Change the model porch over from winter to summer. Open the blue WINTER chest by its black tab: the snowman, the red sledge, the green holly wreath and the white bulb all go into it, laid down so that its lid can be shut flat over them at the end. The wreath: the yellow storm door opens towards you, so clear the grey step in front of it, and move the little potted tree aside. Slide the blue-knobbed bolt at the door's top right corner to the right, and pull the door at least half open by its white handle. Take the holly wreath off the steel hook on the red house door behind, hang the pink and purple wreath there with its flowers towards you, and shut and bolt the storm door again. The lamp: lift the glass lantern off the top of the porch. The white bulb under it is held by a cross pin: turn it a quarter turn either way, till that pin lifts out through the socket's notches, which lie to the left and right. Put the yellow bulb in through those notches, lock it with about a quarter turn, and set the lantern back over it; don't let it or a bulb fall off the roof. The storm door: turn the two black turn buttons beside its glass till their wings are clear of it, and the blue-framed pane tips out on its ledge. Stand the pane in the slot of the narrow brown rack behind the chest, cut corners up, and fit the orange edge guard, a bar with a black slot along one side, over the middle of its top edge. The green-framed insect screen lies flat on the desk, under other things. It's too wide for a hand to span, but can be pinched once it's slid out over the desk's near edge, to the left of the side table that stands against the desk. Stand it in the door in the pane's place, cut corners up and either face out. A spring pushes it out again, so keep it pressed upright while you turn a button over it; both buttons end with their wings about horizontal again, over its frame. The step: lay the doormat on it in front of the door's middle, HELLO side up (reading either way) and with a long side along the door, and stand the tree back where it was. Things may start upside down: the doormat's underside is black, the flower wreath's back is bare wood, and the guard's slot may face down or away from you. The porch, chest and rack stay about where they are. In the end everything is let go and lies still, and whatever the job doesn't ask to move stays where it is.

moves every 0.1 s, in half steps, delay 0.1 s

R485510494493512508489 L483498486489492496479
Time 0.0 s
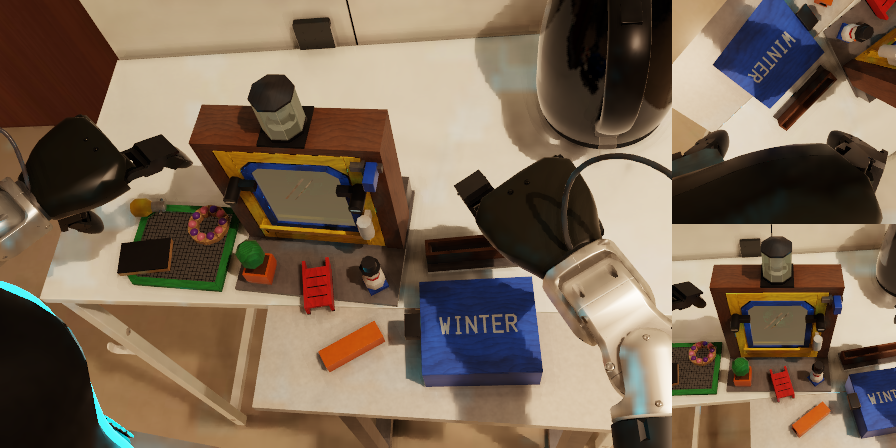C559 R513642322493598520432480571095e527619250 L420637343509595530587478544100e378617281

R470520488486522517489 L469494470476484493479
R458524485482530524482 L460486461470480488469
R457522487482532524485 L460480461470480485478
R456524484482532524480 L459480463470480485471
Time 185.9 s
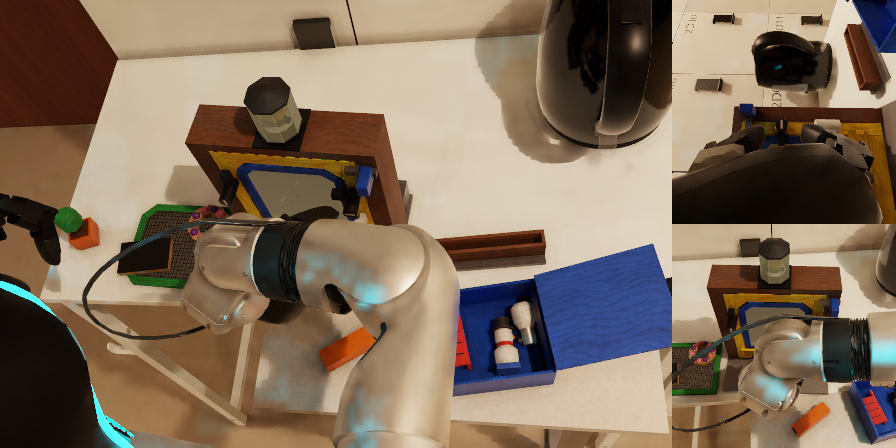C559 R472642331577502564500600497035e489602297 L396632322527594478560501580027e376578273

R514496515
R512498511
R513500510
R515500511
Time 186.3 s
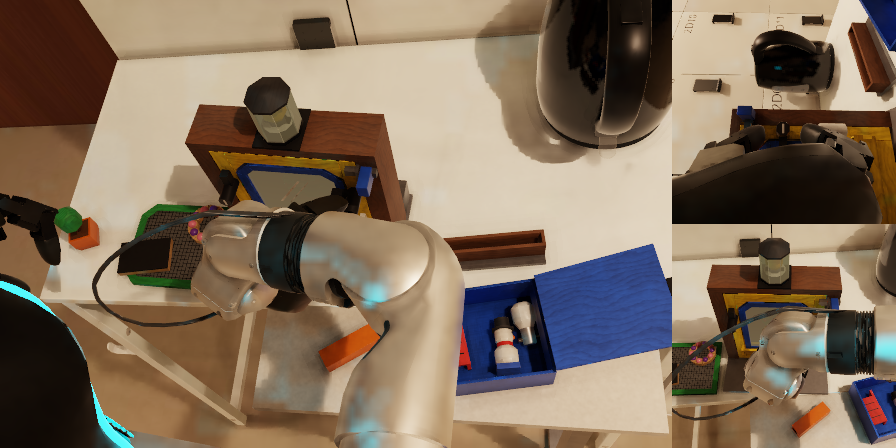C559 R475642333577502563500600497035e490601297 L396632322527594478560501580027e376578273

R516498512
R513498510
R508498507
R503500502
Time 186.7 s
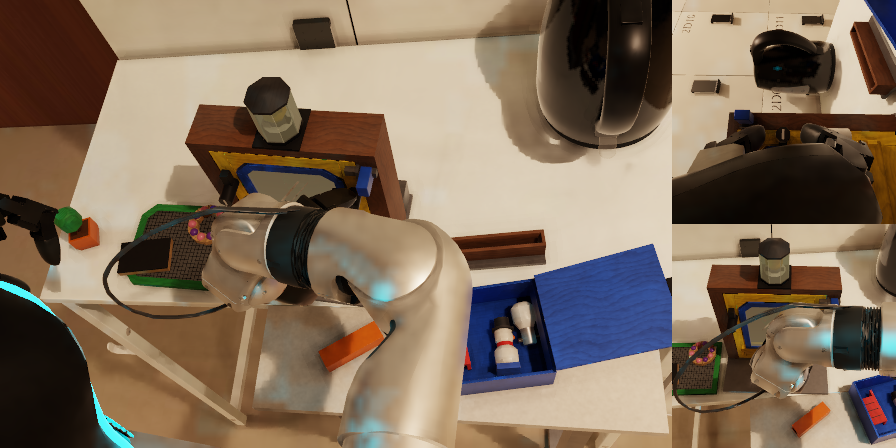C559 R476642334577502563500600497035e491601297 L396632322527594478560501580027e376578273

R503500502500504500467
R503500502500502500467
R503500502500502500480
R501502498500502500491
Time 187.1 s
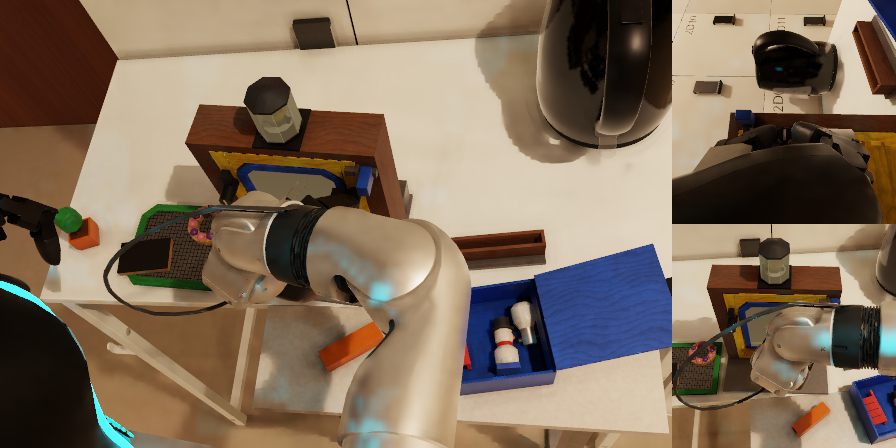C559 R477641335578501563501600498013e491601297 L396632322527594478560501580027e376578273

R503500499500502500491
R501502498499502502491
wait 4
R500502500503500515491
R500502500506500529491
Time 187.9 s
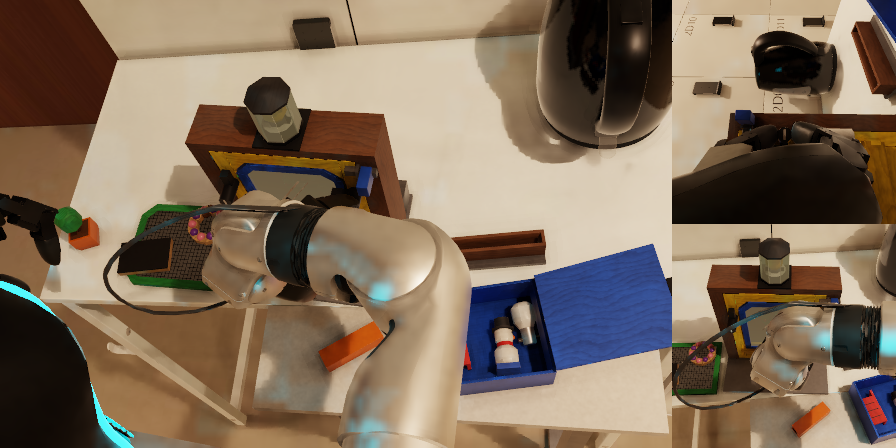C559 R477641335579503562497600498013e493601297 L396632322527594478560501580027e376578273

R500502500509498537491
R498502499509498540491
R498502499509498540491
R498502499509498540491
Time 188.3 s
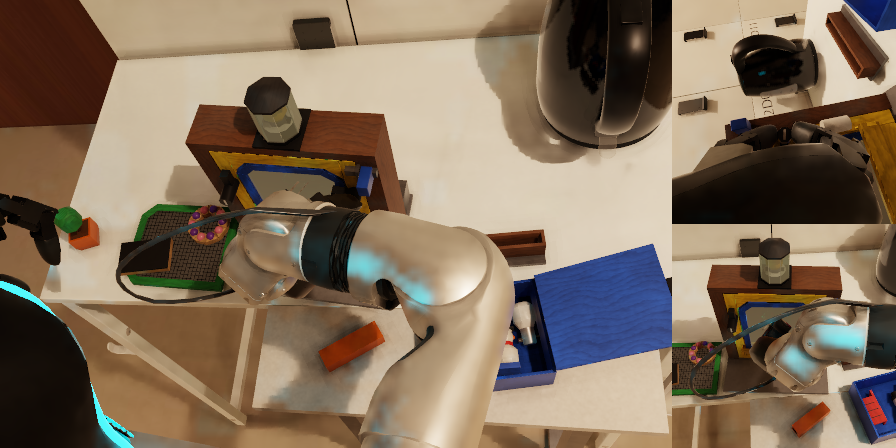C559 R476641335576519562473596503013e500602295 L396632322527594478560501580027e376578273

R497502498508498542491
R498502499508498542491
R498502499509498540491
R497502498509498540491
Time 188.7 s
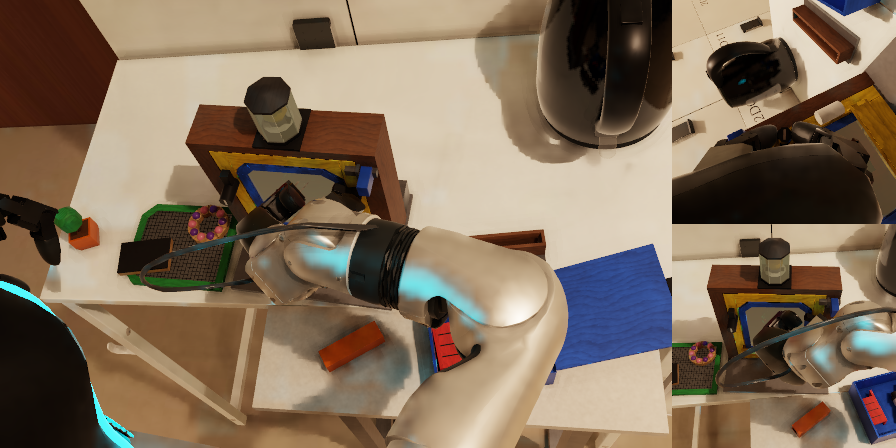C559 R476642335569535563449586508013e508605291 L396632322527594478560501580027e376578273

R497502498511498541491
R497502498511498541491
R497502498509498540491
R497502498509498540491
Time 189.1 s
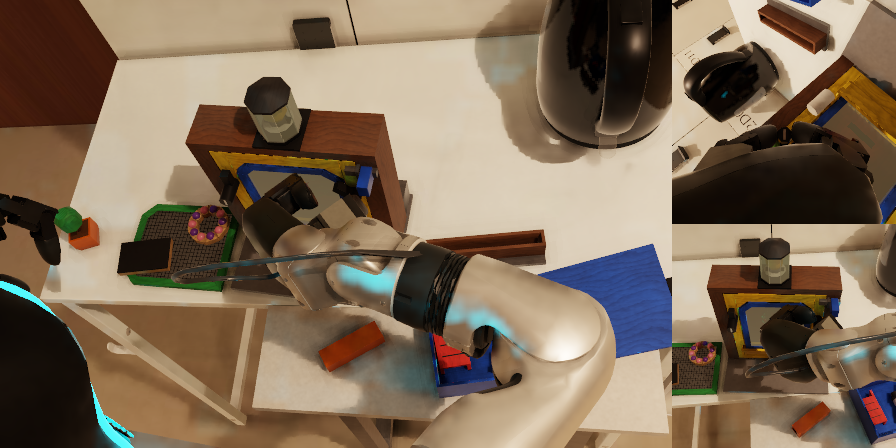C559 R476642335559548565429569514013e514608286 L396632322527594478560501580027e376578273

R498502499509498540491
R497502498509498540491
R497502498509498540491
R498502499509498540491
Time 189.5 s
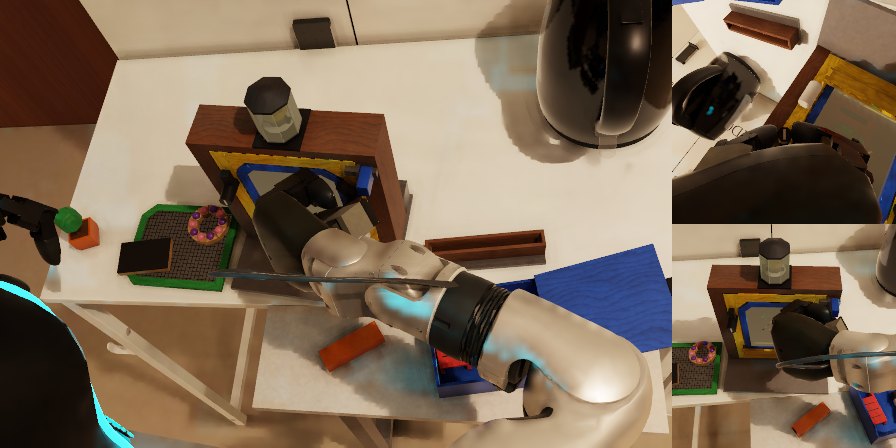C559 R475642335545558568413547517013e518612280 L396632322527594478560501580027e376578273

R497504498509498540491
R497504498509498540491
R497502498509498540491
R497504498509498540491
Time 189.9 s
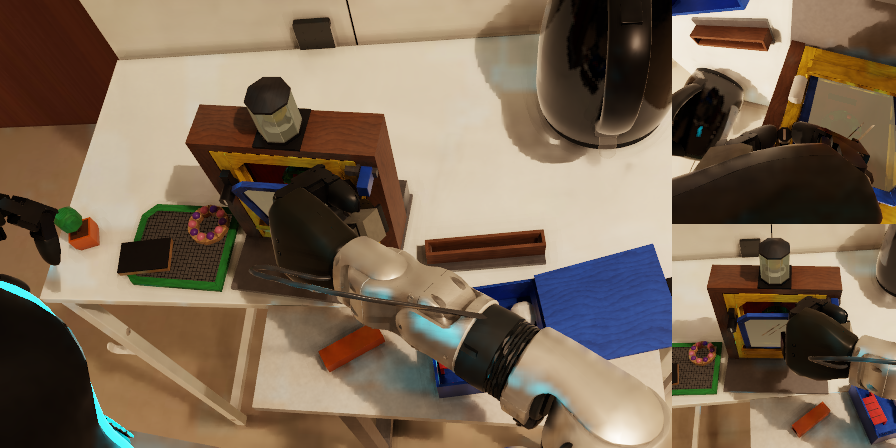C559 R475642335529564571404522519013e521616274 L396632322527594478560501580027e376578273

R496504500509498540491
R496504500509498540491
R497504498504500525491
R495504497501500510491
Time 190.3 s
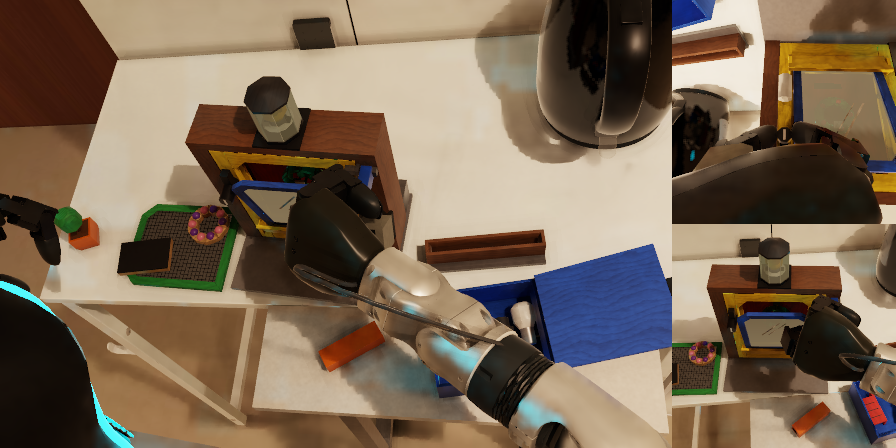C559 R475642335514564576402498519013e521620270 L396632322527594478560501580027e376578273

R495504497497500501525
R495504497497500501525
R495504497497498501517
R493500496499498502512
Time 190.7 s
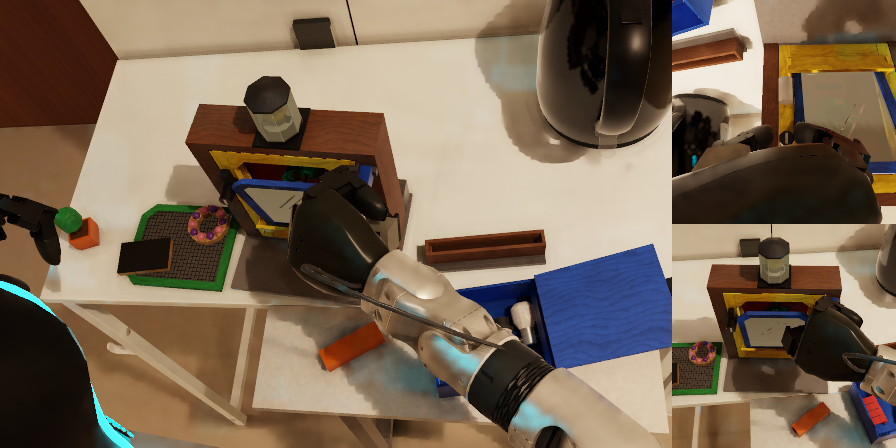C559 R475643335515565574402498521022e521621269 L396632322527594478560501580027e376578273

R492496498501498503509
R494496499502498501507
R496496500502498501506
R498496499500498500506
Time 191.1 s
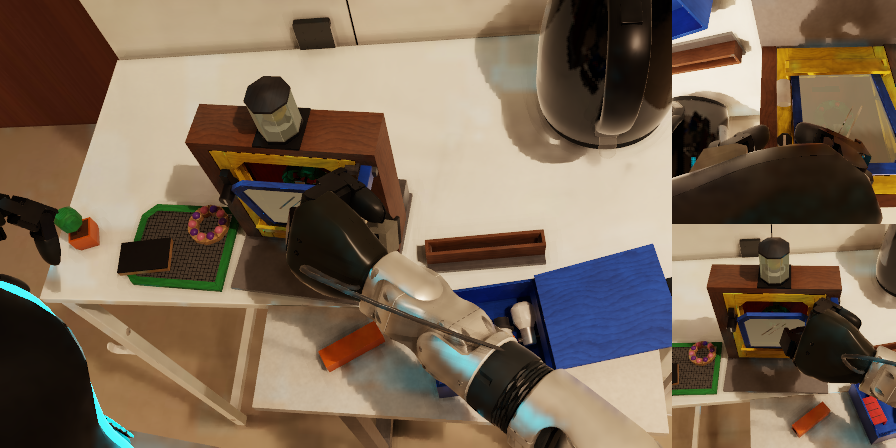C559 R474643335514566574402498520025e521621269 L396632322527594478560501580027e376578273

R500496500500500500505
R500498500500500500505
R501498503502500501505
R502498501500500500505
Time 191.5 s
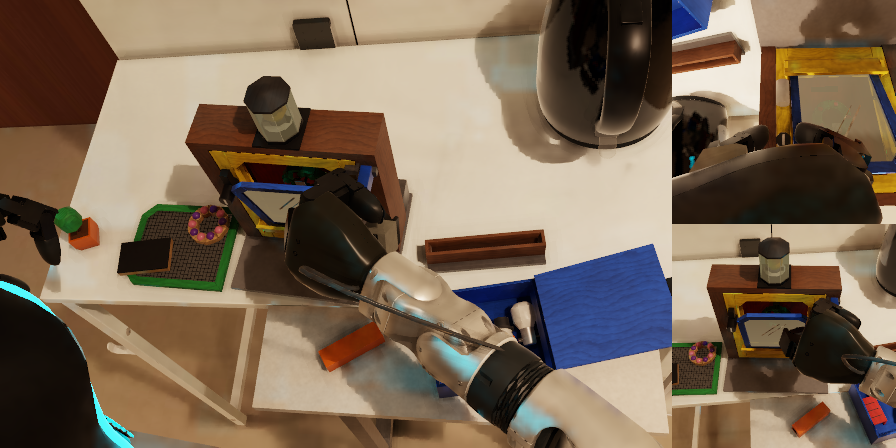C559 R474643335513566574402498520026e521621269 L396632322527594478560501580027e376578273

R502498501500500500505
R502500501500500500505
R502500501500500500505
R500500500500500500505
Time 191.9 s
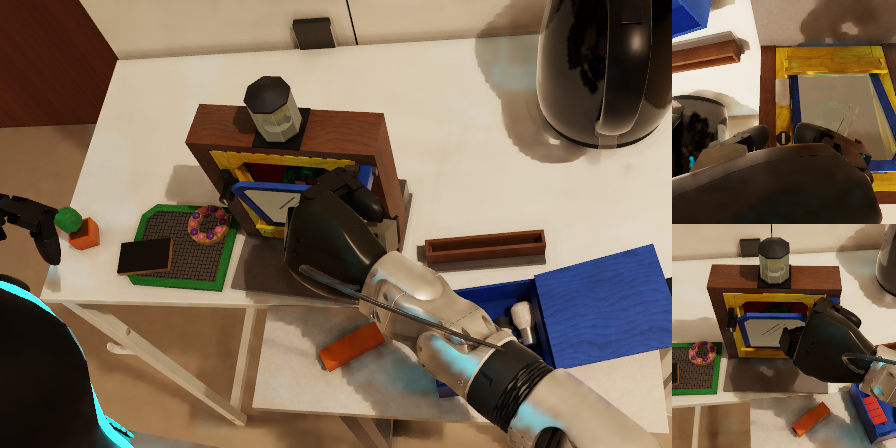C559 R474643335513566574402498519026e521621268 L396632322527594478560501580027e376578273

R498500476500500500505
R495500449500500500505
R499492433
R506486434502496497500
R498482451500486488500
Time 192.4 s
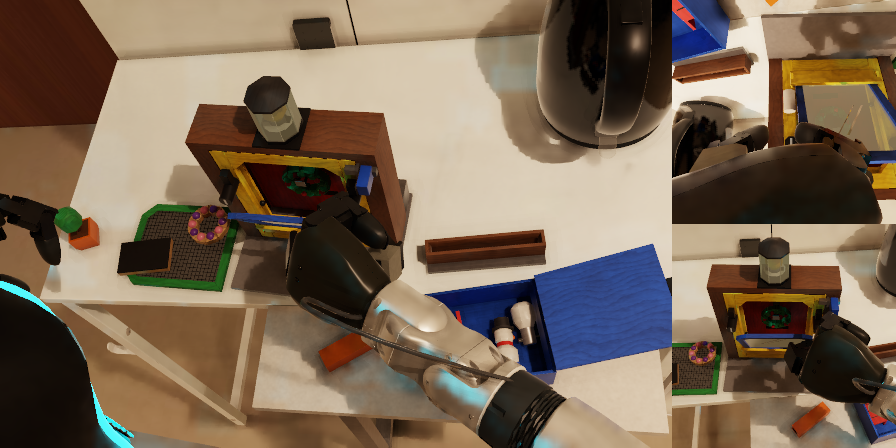C559 R476642325514566574402499520026e524619264 L396632322527594478560501580027e376578273

R487480467495476481500
R479484476491470476500
R478492478485468473500
R475494479485466473500
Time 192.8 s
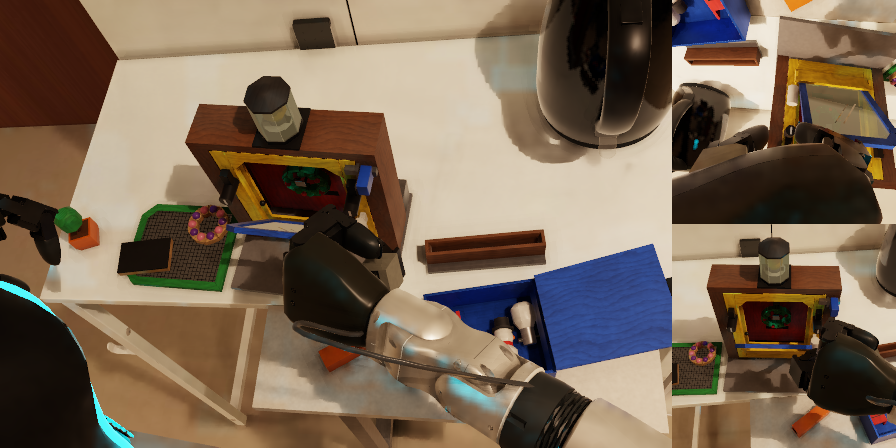C559 R474637322512565575401513505026e527612264 L396632322527594478560501580027e376578273

R477498480484466472500
R478500483481466473500
R479502484481466473500
R484506488481468473500
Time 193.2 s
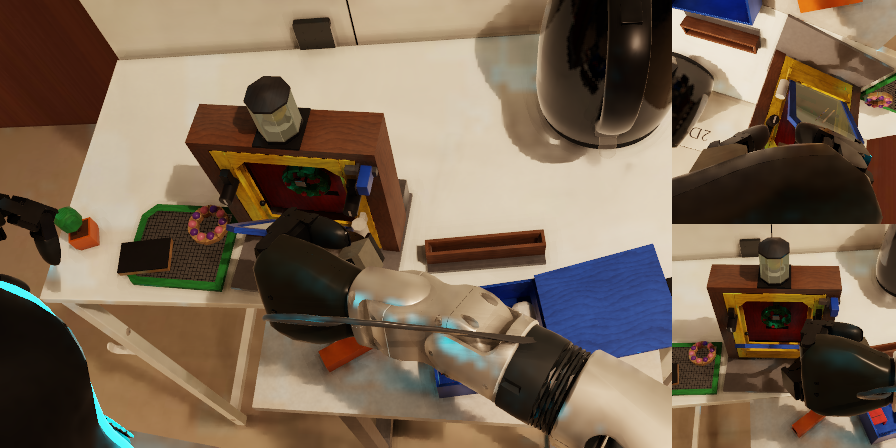C559 R470634320507568573406529483026e526606270 L396632322527594478560501580027e376578273

R485506489481470473500
R486506492481470473500
R487508495482470471500
R488510497482470471500
